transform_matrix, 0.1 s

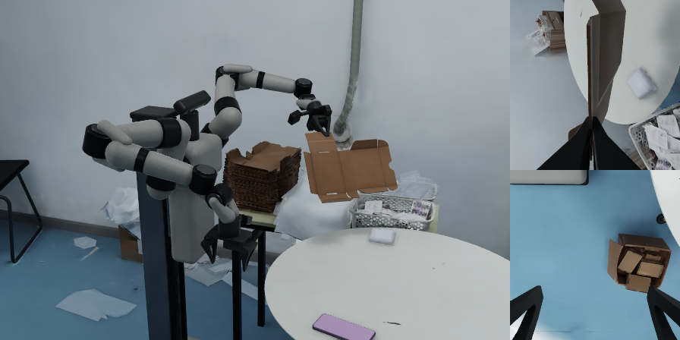R 318 -328 125, -4 3 -100, 100 1 -4, 89. L 398 293 319, 55 -65 -53, -34 40 -85, 2. Base. Camera 888 -1513 865, -36 87 -34, 92 39 0
right matrix: -0.009 0.999 -0.039 0.318 1.000 0.010 0.027 -0.328 0.027 -0.039 -0.999 0.125; gripper: 0.089
left matrix: -0.762 -0.341 0.550 0.398 -0.648 0.401 -0.648 0.293 0.000 -0.850 -0.526 0.319; gripper: 0.002
base: 0.000 0.000 0.000

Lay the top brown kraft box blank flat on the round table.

right matrix: -0.010 0.999 -0.039 0.318 1.000 0.011 0.026 -0.328 0.027 -0.039 -0.999 0.124
left matrix: -0.762 -0.340 0.551 0.397 -0.647 0.401 -0.648 0.293 -0.001 -0.851 -0.525 0.319; gripper: 0.000
base: 0.009 0.003 -0.010
